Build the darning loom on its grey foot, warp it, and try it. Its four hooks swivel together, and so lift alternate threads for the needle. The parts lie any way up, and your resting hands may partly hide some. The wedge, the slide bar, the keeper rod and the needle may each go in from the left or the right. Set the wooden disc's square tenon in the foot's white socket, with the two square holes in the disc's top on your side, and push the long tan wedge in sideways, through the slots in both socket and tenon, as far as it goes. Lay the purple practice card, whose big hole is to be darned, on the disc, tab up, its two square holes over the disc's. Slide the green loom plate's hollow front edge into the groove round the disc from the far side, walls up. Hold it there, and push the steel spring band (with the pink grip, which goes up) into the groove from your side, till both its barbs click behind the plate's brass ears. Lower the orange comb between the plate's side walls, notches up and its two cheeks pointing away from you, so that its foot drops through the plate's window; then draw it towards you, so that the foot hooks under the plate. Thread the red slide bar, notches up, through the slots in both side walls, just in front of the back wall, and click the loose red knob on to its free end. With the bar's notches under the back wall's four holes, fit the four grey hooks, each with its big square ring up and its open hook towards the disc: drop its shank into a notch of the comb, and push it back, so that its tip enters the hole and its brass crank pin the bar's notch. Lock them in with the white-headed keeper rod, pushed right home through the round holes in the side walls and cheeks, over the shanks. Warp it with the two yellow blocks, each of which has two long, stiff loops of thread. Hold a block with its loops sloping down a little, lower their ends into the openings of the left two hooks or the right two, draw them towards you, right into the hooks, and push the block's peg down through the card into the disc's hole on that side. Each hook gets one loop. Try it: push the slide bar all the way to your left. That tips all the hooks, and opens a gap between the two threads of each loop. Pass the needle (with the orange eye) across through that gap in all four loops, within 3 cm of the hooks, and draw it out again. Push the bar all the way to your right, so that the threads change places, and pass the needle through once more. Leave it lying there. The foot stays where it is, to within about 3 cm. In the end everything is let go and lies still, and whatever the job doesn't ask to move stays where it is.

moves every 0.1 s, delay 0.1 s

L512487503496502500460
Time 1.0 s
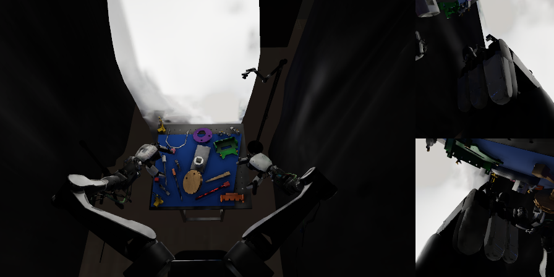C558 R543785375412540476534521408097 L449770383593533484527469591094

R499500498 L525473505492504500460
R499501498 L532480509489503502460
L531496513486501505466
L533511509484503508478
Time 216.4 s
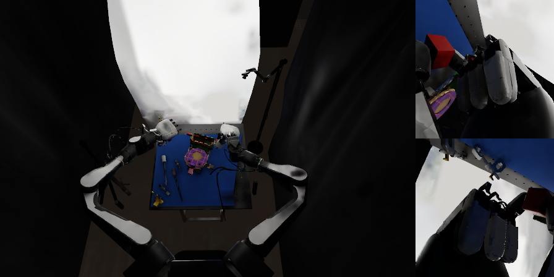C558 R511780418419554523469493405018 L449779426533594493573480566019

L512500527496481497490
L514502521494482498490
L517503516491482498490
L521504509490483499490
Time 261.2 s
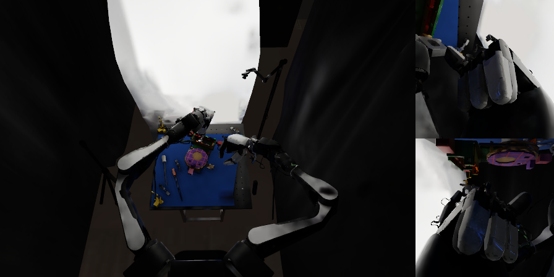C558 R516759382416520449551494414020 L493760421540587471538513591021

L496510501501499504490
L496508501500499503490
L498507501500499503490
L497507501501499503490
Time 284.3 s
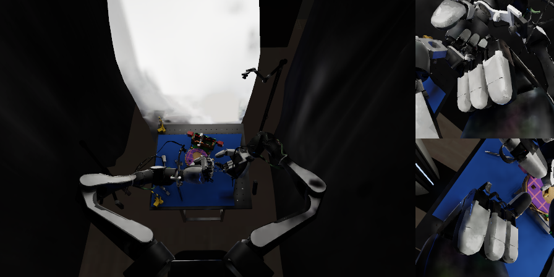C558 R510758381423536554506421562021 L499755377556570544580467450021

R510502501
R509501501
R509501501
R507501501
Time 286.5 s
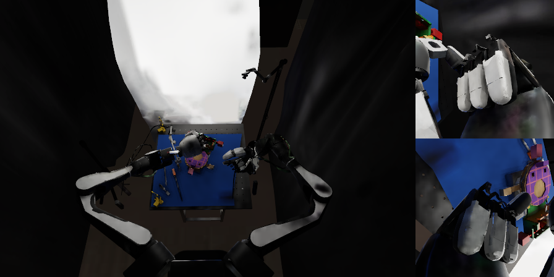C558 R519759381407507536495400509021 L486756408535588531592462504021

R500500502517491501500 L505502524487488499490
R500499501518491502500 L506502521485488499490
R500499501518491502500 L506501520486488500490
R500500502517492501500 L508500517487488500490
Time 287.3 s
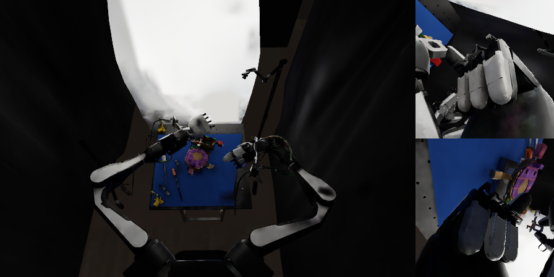C558 R519759382401495509501409459021 L489758421529595505582472550021

R498499501517491502500 L510500507486487499490
R498500501517492501500 L510499506487488500490
R498500501517491501500 L510499503486487499490
R498499501516491502500 L510499501487487499490
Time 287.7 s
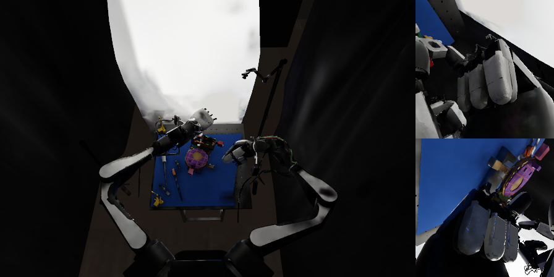C558 R518759382401494492510422438021 L491758423531595491570483569021

R498499502516492502500 L510499500488487500490
R498499501516492502500 L510499498488486500490
R498499501516491502500 L511500497488486501490
R498499501516491502500 L510503496488486501490
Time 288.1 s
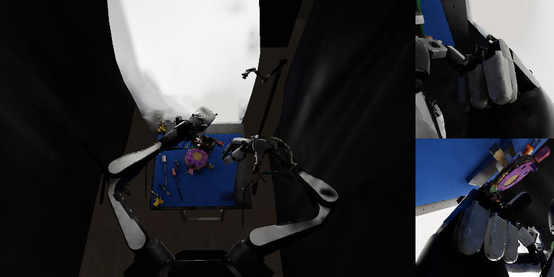C558 R518759382403497476521439423021 L494759423534592481555497584021

R497499501516492502500 L511505494488485501490
R498499501511495502500 L508509495492489501490
R498499501506497502500 L507511496495494501490
R499500500505497501500 L504511497497497501490
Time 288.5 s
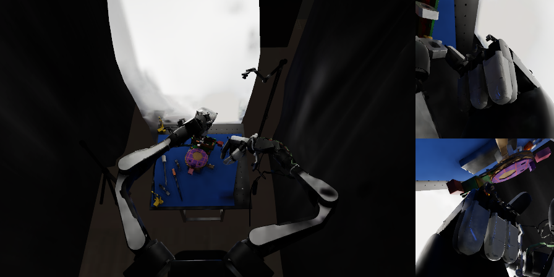C558 R517759382406501466530454416021 L496761421537589476541508591021

R499500500504498500500 L501510498498497501490
R499500500503499500500 L501508498498497501490
R499500500504498500500 L501508498498497501490
R499500500503498501500 L502508498498497501490
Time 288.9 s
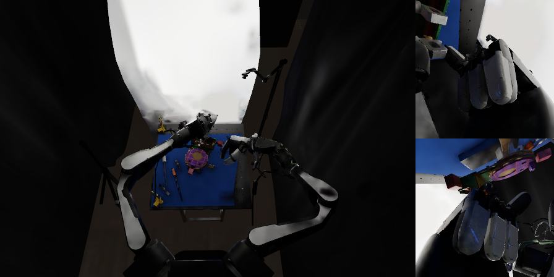C558 R517759382407503463532459415021 L496765420538589475536511592021

R499500500502499501500 L501507498
R499500500508495501500 L501504499
R499501500514491501500
R497499500515492502500
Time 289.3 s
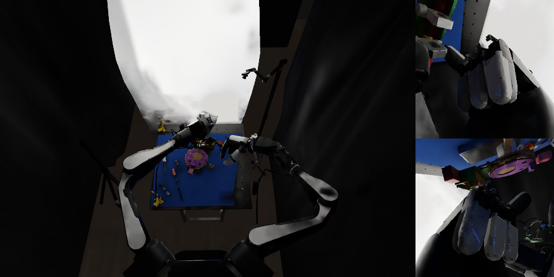C558 R517759382410509457540471413021 L497767420537589474535512593021

R498499499515492502500
R498498498514491502500
R498499498514490502500
R498499498508494502500
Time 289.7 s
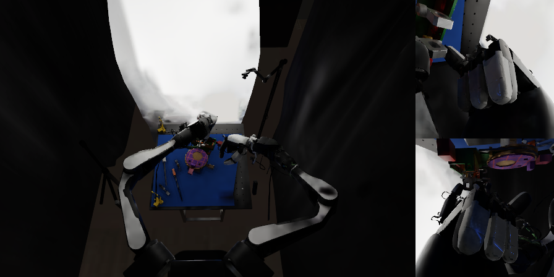C558 R517759382417520448551492415021 L497767420537589474535512593021

hold
hold
hold
hold
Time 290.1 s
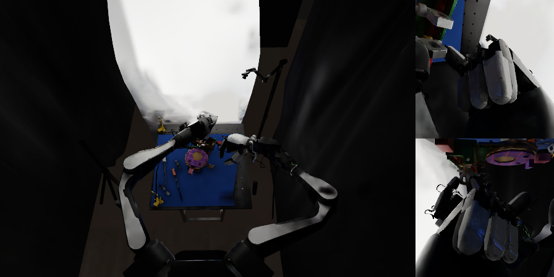C558 R516759382417519448552494415021 L497767420537589474535512593021

L500503500
L499506500
L499508500
L499506500
L499505500
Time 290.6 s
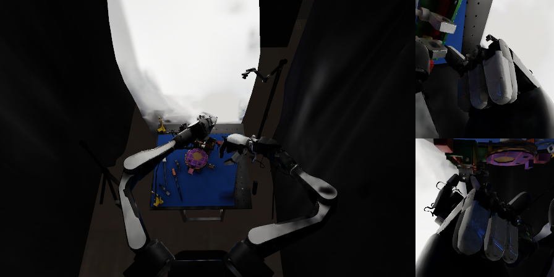C558 R516759382417519447552494415021 L496769419537589474535513593021

L500506500
L501505500
L501503499
hold
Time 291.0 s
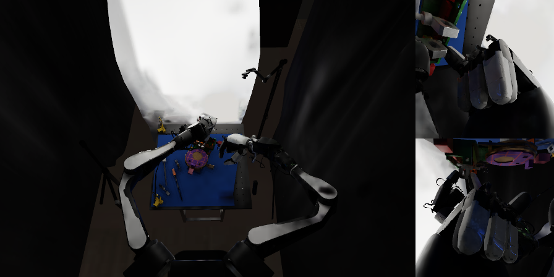C558 R516759382417519447552494415021 L496771419537589474534513593021

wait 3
L501501501
L501502501
L501503501
L501503501
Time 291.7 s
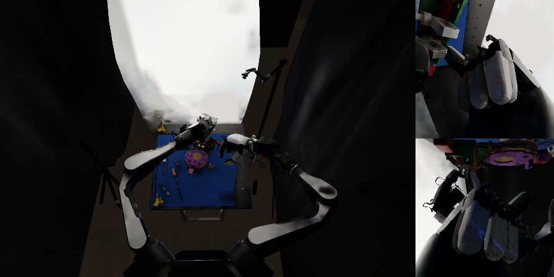C558 R516759382417519447552494415021 L497771420537589474535513593021

hold
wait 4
L500498501
L500498501
hold
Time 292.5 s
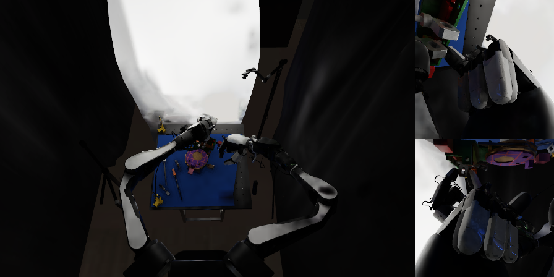C558 R516759382417519447552494415021 L497772420537589474534513593021

hold
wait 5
L500498500
L500498501
L500499502
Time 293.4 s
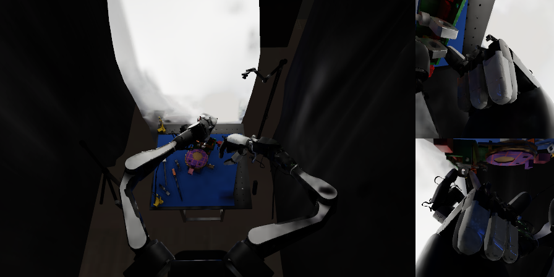C558 R516759382417519447552494415022 L497771420537589474535512593021

L501500503
L501502502504500498490
L501502502509501497490
L500502501510502497490
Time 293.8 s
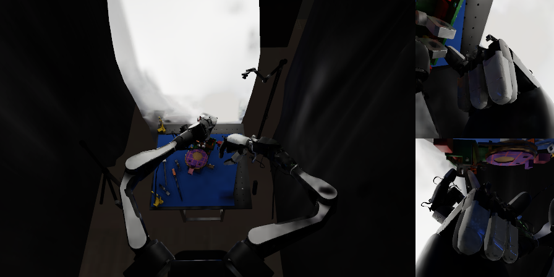C558 R516759382417519447552494415022 L497772421539590479534507594021

L500501500509502498490
L500500500505502499490
L499498501
L500498502
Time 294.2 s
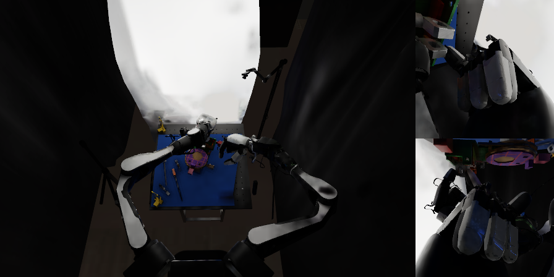C558 R516759382417519447552494415022 L497772421541590485535500594021

L500498502
L501498501
L501498501
L501498501
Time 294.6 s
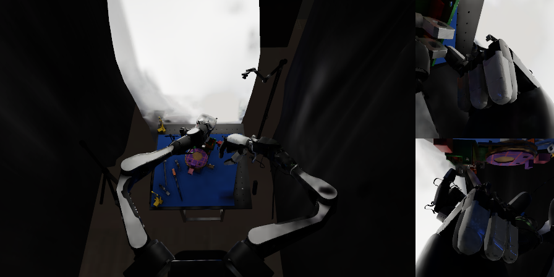C558 R516759382417519447552494415022 L497772421541590485536500593021

L500498501
L500498501
L501498501
L501498501
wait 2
L500499500500500500520
L500500500500500500520
L500500500500500500515
L498504498499499500510
L498506497498499501507
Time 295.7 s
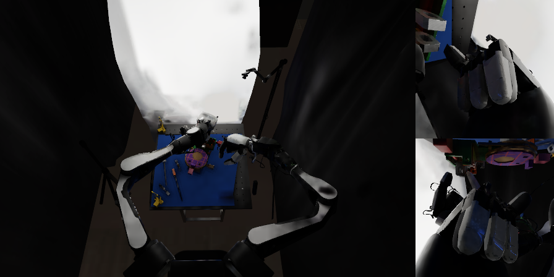C558 R516759382417519447552494415022 L498770422542590486537497593030

L497507496498499501506
L497507496498498501505
L498505497499499501505
L499503498
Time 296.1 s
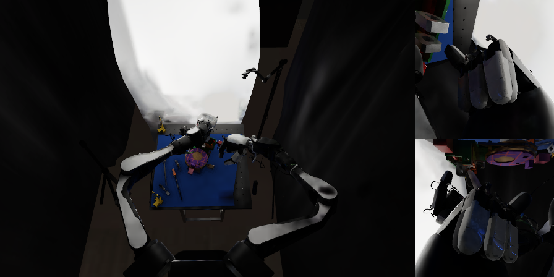C558 R516759382417519447552494415022 L498771422541590486536498593032

hold
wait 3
L499497500
L498493501
L497488502
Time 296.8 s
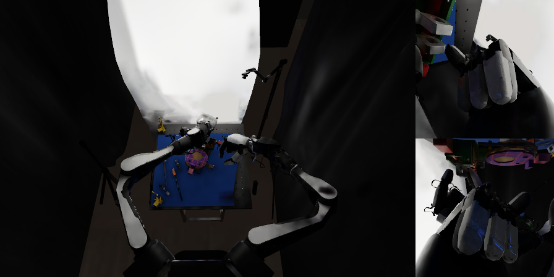C558 R516759382417519447552494415022 L497771421541590485536499593032

L497483502
L496478502
L495473502
L495463512503499496494
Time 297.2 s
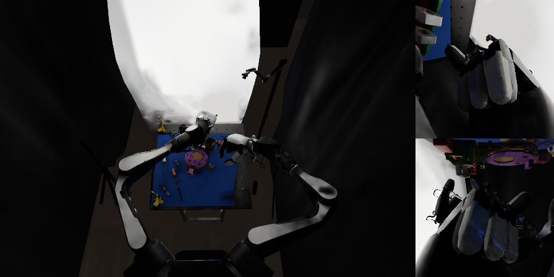C558 R516759382417519447552494415022 L496763422541590485536499593032

L496455521506499493494
L495455530510500491500
L495458536513500489500
L494465536514502488500
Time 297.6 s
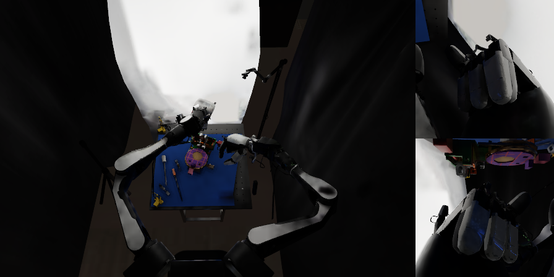C558 R516759382417519447552494415022 L496747431551586495536484592030

L492469534514503488500
L490473531513504489500
L488476529513506491500
L488482523513509492500
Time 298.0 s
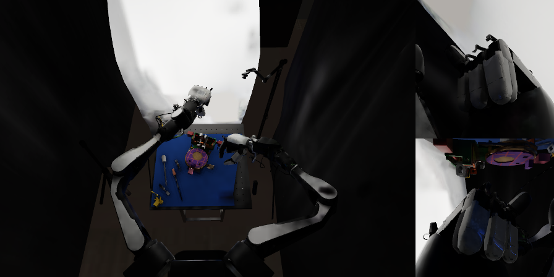C558 R516759382417519447552494415022 L495736443564576505538462585030

L487487519512511493500
L485500510509513496500
L484507504506515497500
L482519495502516500500
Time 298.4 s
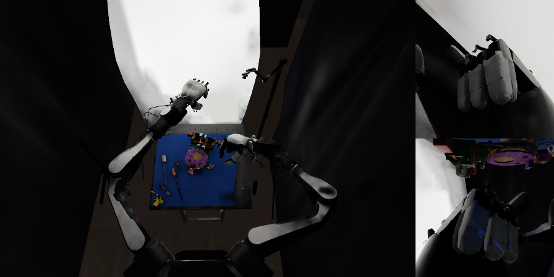C558 R516759382417519447552494415022 L493733447573569501548448571030

L478527490501516505500
L479531485498515504500
L480530483496513504500
L484525485496510504500
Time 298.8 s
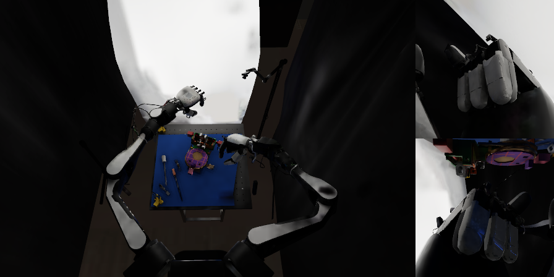C558 R516759382417519447552494415022 L486744441567572484565453560030

L484524485495508504500
L484526482494508504500
L483526482494508505500
L482526482493508505500
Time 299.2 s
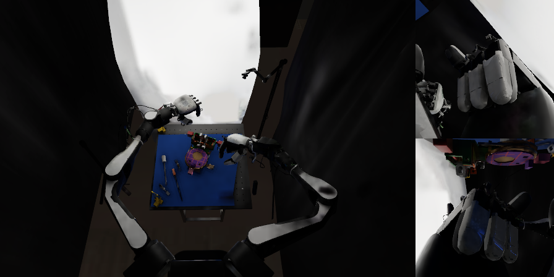C558 R516759382417519447552494415022 L481754434560574471574461555030

L481526481493508504500
L482525481494507504500
L481524480493506505500
L481524479492506505500
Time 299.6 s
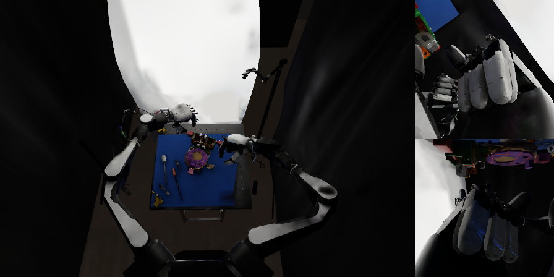C558 R516759382417519447552494415022 L475764426552574458582471550030

L481523480493506505500
L481523480492505505500
L480522478492505504500
L481521479493505504500
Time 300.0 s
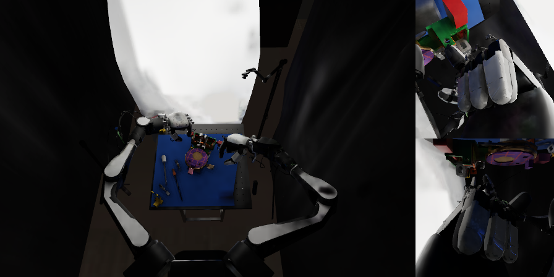C558 R516759382417519447552494415022 L468773418544572446587482546030

L480522478492504504500
L481522479492504504500
L482521480493504504500
L488513487495502503500
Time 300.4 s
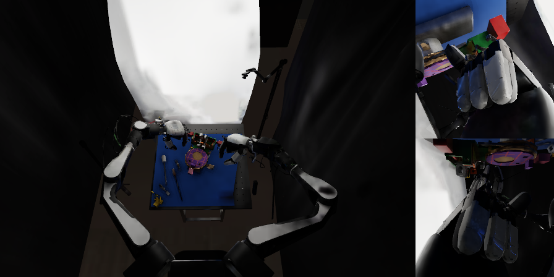C558 R516759382417519447552494415022 L461782410536568437590491542030

L492511490497501502500
L494512491498501501500
L494512490497501501500
L495510491497501501500
